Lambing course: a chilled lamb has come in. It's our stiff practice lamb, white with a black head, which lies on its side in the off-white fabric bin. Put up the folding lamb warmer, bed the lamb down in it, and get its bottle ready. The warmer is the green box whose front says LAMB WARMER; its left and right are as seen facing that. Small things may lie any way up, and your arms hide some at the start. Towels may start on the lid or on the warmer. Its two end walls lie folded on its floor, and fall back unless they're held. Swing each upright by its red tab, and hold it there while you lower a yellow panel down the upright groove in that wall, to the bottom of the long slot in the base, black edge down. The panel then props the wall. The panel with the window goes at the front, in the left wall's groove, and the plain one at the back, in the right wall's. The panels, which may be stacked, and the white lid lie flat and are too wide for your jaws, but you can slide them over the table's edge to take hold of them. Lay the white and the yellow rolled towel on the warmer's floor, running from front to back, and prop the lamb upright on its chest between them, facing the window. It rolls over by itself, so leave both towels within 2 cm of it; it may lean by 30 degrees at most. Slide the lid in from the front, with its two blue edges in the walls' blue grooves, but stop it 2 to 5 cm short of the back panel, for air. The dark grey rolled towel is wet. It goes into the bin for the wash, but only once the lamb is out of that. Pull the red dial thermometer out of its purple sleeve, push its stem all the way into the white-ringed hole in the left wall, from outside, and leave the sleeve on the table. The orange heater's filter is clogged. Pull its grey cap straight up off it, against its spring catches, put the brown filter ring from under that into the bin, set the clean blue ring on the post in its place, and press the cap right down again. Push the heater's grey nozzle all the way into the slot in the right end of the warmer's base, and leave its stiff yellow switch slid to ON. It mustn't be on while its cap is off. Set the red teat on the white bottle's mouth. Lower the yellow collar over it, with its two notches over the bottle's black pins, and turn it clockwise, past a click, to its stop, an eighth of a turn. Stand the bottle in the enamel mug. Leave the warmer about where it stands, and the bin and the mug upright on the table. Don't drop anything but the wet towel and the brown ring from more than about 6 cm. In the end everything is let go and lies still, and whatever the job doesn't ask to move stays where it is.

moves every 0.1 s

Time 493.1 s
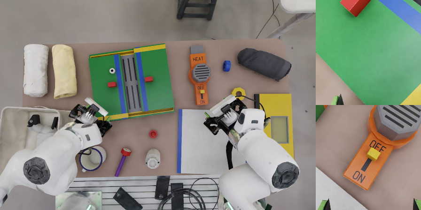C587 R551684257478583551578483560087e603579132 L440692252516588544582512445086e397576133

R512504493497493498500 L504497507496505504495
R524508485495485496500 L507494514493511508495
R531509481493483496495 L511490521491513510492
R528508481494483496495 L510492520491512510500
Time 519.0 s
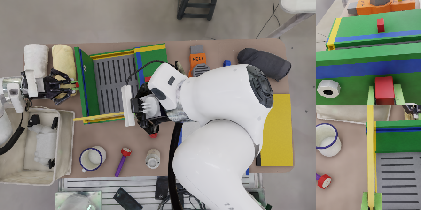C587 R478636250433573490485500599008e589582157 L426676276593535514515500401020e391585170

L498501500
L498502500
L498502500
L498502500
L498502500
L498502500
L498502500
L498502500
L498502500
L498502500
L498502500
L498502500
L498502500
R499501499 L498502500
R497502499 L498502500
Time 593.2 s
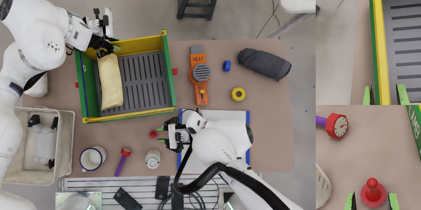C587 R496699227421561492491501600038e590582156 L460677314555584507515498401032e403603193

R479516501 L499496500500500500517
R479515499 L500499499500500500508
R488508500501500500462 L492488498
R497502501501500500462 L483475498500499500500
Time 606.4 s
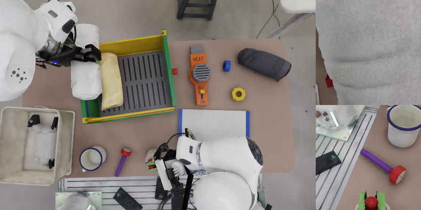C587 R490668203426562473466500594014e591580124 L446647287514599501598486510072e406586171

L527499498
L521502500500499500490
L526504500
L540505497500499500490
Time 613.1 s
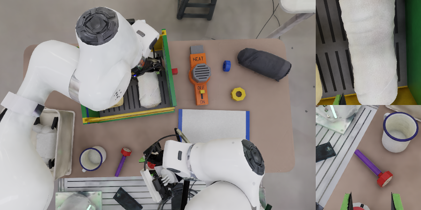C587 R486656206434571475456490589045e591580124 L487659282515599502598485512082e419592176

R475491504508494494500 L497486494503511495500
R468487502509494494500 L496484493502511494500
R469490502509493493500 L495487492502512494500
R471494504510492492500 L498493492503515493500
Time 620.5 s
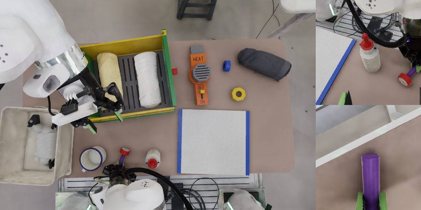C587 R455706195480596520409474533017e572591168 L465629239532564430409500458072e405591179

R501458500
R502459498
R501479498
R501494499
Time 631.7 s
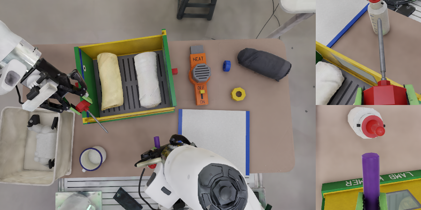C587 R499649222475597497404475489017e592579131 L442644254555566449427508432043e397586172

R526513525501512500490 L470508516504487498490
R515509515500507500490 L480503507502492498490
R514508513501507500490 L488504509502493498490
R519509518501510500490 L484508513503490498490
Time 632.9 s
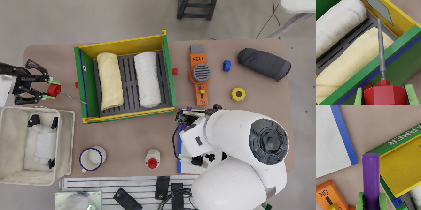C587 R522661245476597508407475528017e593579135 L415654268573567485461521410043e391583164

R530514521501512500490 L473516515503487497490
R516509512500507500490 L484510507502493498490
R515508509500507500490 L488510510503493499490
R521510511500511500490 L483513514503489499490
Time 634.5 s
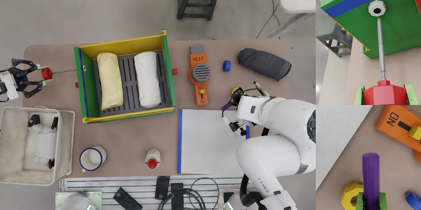C587 R569681261486597521444475579017e595579136 L396676287572560535513538408043e388583164

R526509498500510500490 L497500499
R537513498500512499490
R523509498500508500490
R520507498501508500490
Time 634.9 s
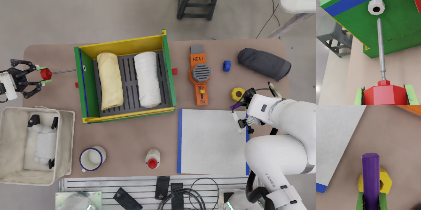C587 R580685261490597523455475586017e595579136 L395676287572560535513538408043e388583164

R526509498501510500490
R537513497501512499490
R522508498500508499490e506500501
R520507499500507500490e506500502
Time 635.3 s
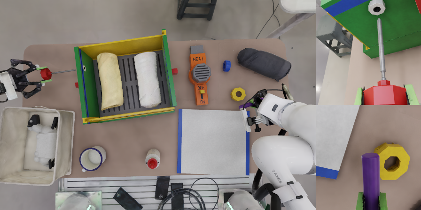C587 R591689260494597524467475591017e596579136 L395676287572560535513537408043e388583164

R526510499500510500490
R537514499501512500490
R521509499501508500490
R519508499500507500490
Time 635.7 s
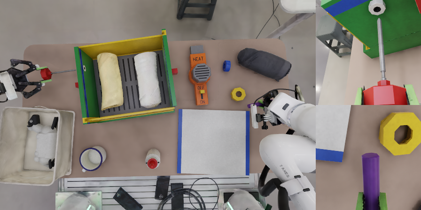C587 R602693260496597525480474595017e597579138 L395676287572560535513537408043e388583164

R527509498500510499490
R537514498500512499490
R521510499501507500490
R513512500500505500490
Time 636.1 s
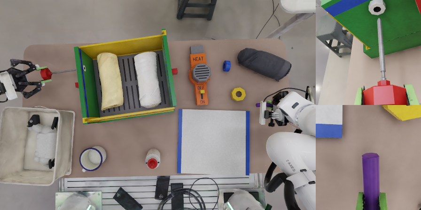C587 R612697259500597525492475596017e599579142 L395676287572560535513537408043e388583164

R514516499500506500490
R519520499500506499490
R510511500501503500490
R502508500
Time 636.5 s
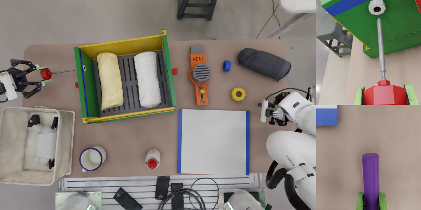C587 R617703259502597525498475597017e601579146 L395676287572560535513537408043e388583164

R499510499
R500514499
R501511500
R501507500
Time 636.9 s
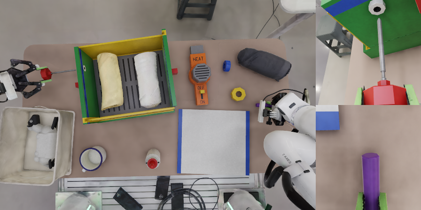C587 R617708259501597525498475597017e602580149 L395676287572560535513537408043e388583164

R501505500
R500506500
R500507500
R501508499
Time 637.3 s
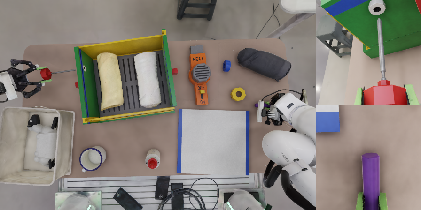C587 R617710259501597526498474597017e602580151 L395676287572560535513537408043e388583164

R501505500
R500502499
R500502499
R500502499
R500502499
R500502499
R500502499
R500502499
R500502499
R500502499
R500502499
R500502499
R500502499
R500502499
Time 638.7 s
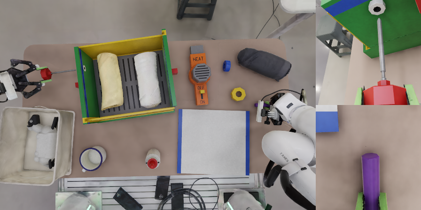C587 R617711259502597526498474597017e603580151 L395676287572560535513537408043e388583164

R500502499500501500523 L501500501500502496490
R500502499500501500523 L502500502500504493490
R500502499500500500523 L503500503501503494490
R500503497499500500515 L505499503
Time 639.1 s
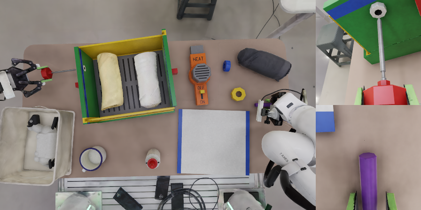C587 R617710260502596527499473596037e603580151 L396676288577554533513537408043e386585167

R500503496499500500506 L511497501
R500504496 L512499500
R498489493499501501500 L509501501
R496474490498502501500 L509500501
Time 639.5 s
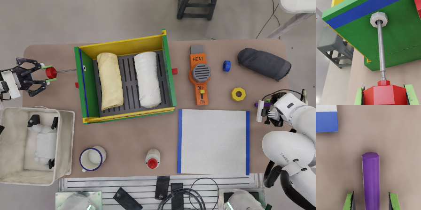C587 R617709259502597525500475597040e602580150 L401676288577554533513537408043e388584167

R494462490499502502500 L508499501
R485469499498507506510 L515499501
R477482507497512510510 L521499502
R474489514496513512515 L526499503
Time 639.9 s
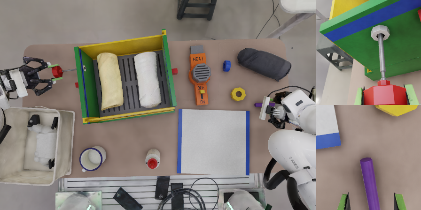C587 R611698258495597522514479597052e599579142 L407676289577554533513537408043e389584166

R473490513497513511507 L525499503
R474491512497514511514 L523500503
R473492512497514511508 L523500503
R475491513497513511514 L517500502
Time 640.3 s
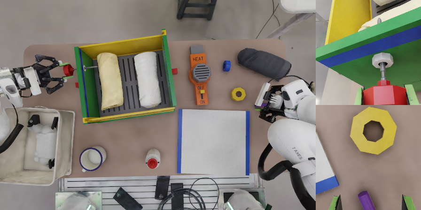C587 R600696263484597519536488592068e599579146 L417676291577554533513537408043e391584166

R479492511497511510507 L509499501
R483493508498508507506 L503499501
R486494507499506506508 L503499501
R488494506499506505508 L504499501
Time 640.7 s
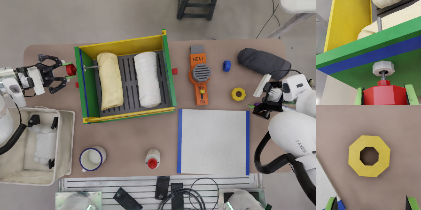C587 R594694266476596518548496588078e600580148 L419676291577554533513537408043e392584166

R489495506499505505508 L504499501
R491495505499504504500 L503499501
R491495504499504503500 L502499501
R492495504499504503500 L502500500
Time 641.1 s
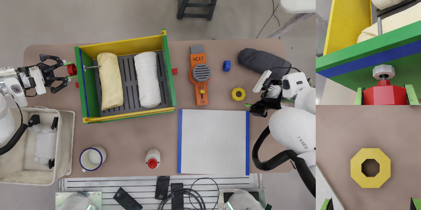C587 R590694267473595517554500584082e600580150 L420676291577554533513537408043e392584166

R494496503 L505499501
R498497502 L507499501
R499497501 L505499501
R500496502 L503500501
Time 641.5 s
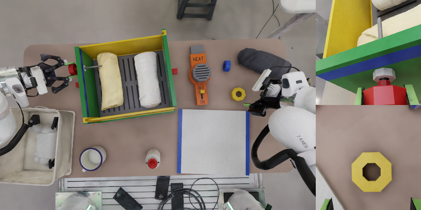C587 R589694267472594517555501584082e600580150 L421676291577554533513537408043e393583166

R500496501 L504500501
R499497501 L504500501
R499498500 L503500501
L503500501
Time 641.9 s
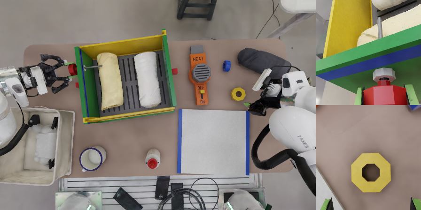C587 R589693268472594518555501584082e600580150 L421676291577554533513537408043e393583166

L504500501
L504500501
L503500501
L503500501
L503500501
L503500501
L503500501
R499503501501492500500 L504500501
R498507502501484500500 L505500501
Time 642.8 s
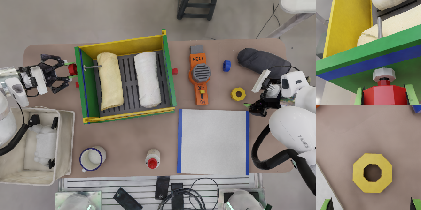C587 R589693267471594516547500588082e601580151 L421676291577554533513537408043e393583166

R498509505500482501500 L506500501
R498509506499483501500 L507500501
R498507505500483500500 L507500501
R498508504500483500500 L507500501
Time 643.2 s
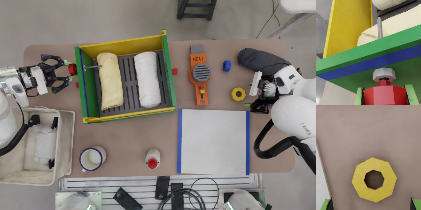C587 R588697269467594508523500597082e603582158 L421676291577554533513537408043e393583166

R498508504500483500500 L507500501
R499509504499482500500 L507500501
R499508504500482500500 L507500501
R498508504500483500500 L507500501
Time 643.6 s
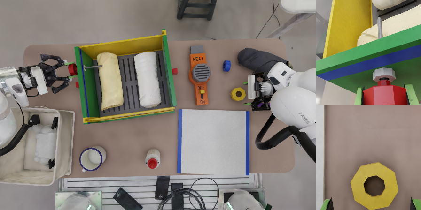C587 R587700270465594499496500600082e605584164 L421676291577555533513537408043e393583166

R497511504500483500500 L507500501
R496514504500483500500 L507500501
R494521503500491500500 L507500501
R492525500 L507500501
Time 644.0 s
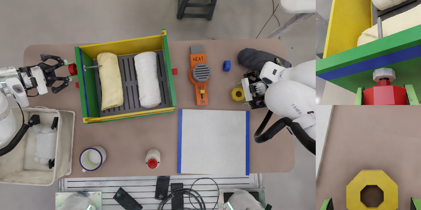C587 R585707271466594493479500598082e606586171 L421676291577555533513537408043e393583166

R494516500500500499460 L507500501
R497505501500500499460 L507500501
R502498502500500500460 L507500501
R501500499500500500460 L507500501
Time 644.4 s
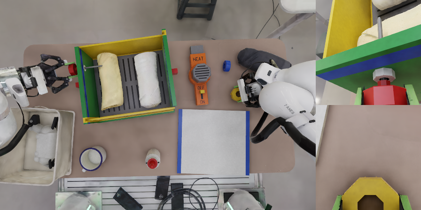C587 R584709271466594493479500598058e606587172 L421676291577555534513537408043e393583166

R501501499500500500460 L507500501
R500501500500500500460 L507500501
R500501500500500500460 L507500501
R500501500500500500460 L507500501
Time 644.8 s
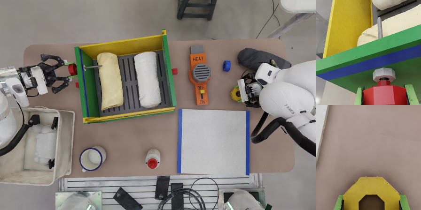C587 R584709271466594493479500598057e606587172 L421676291577555534513537408043e393583166

L507500501
L507500501
L507500501
L507500501
R500489500 L507500501
R500479500 L507500501
R500473500 L507500501
R500482499 L507500501
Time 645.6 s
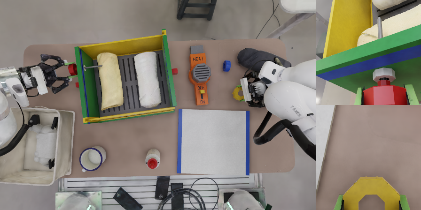C587 R584703271466594493478499598057e606586169 L421676291577555534513537408043e393583166

R500489500 L507500501
R500488501 L507500501
R500484501 L507500501
R500486499 L507500501
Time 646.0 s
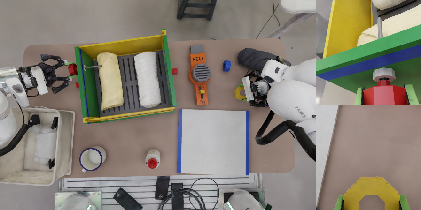C587 R584699271466594493478500598057e605585167 L421676291577555534514537408043e393583166

R500490499 L507500501
R500490500 L507500501
R500489500 L507500501
R500488500 L507500501
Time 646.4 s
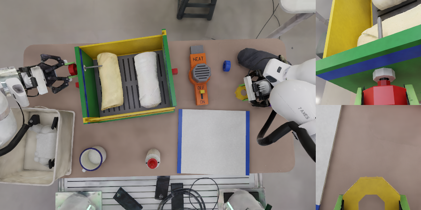C587 R584696271466594493478500598057e605584166 L421676291577555534514537408043e393583166

R500492500 L507500501
R500495500 L507500501
R500497500 L507500501
R500497500 L507500501
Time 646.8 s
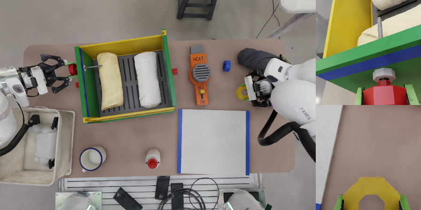C587 R584695271466594493478500598057e605584166 L421676291577555534514537408043e393583166

R500497500 L507500501
R500498500 L507500501
L507500501
L507500501
L507499501
L507500501
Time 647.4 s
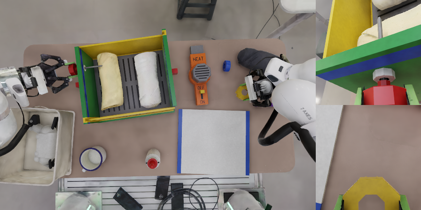C587 R584695271466594493478500598057e605584166 L421676291577554534513537408043e393583166

L507500501
L504500501
L504499500
L504499500
L504500500
L504500500
L504499500
L504499500
L504500500
L504500500
L504499500
R487494497 L505499501
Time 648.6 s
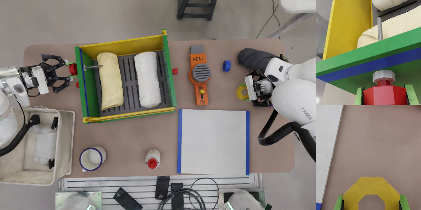C587 R583694271466594493478500598057e604584165 L422676291577555534514537408043e393583166

R473488493500501500490 L505500501
R464485491500502500490 L505500501
R478491494 L506499501
R482493496 L506499501
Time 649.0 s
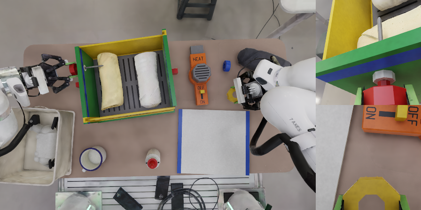C587 R572689268466594493480500598057e601582161 L422676291577555534514537408043e393583166

R476491495500502500490 L506499501
R465486492 L506500501
R477490493 L506500501
R481493495 L506499501500501500523
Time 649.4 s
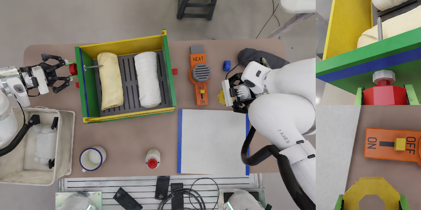C587 R561685265467594494481500598057e599581157 L422676291577555534514537408043e393583166

R476491495500502501490 L506499501500501500523
R465486492 L505500501499501500523
R477490494 L500501500499500500516
R482493493500502500490 L496501499500500500507
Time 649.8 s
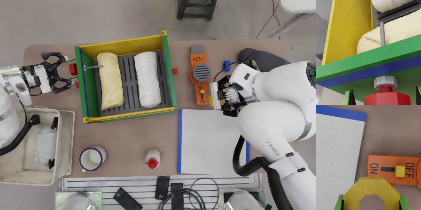C587 R551680262466594495483500599057e597581154 L423676292577555533513537408066e393584167

R477491492 L499499498
R466485488
R478490492
R483492492500502500490
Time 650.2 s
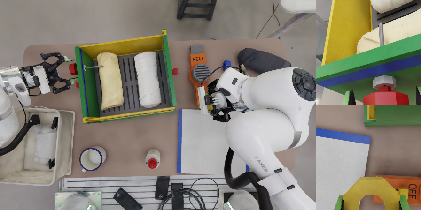C587 R541676258466594495485500599057e595580150 L423676292577554533513537408066e393584166

R479491489
R468485483500502500490
R479490488
R484493489 L489492494
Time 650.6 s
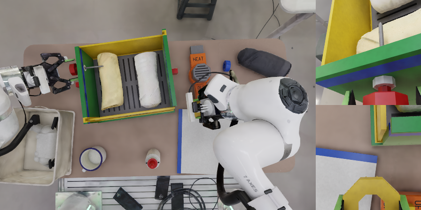C587 R531671253466594496487500599057e594580146 L423676291577555533513537408066e393583165

R480491486500501501490 L477484489
R471485480 L470478483
R482490485500501500490 L482487488
R486493486499502500490 L499493483498501499500
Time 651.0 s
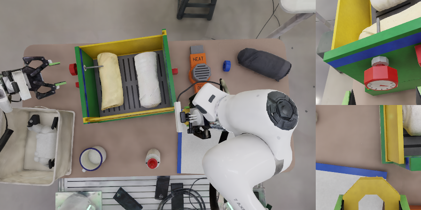C587 R523666246466594496489500599057e592579141 L414669286577554533513537408066e392581159

R483492483 L509493475497501498500
R475486475501502500490 L508487465497501498500
R484490483 L504490476
R488493484 L507494478498501498500
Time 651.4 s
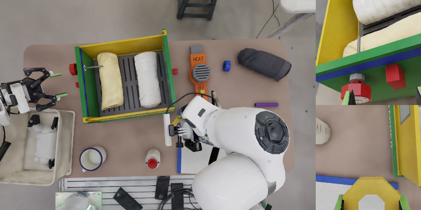C587 R515661238466594498491499600057e592579134 L417665275579554530513533406066e394578149

R485493482 L511495475497502497500
R479488473500501500490 L513491466497502497500
R486491480 L508492477
R489493482500502500490 L508494478499501499500
